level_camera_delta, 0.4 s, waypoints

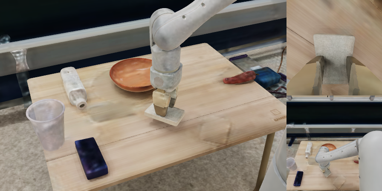R 67 610 781, 0 100 -1, 50 1 86, 50. Camera 665, 0 58 82, 100 0 0

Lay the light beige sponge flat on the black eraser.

R386466416501540500498
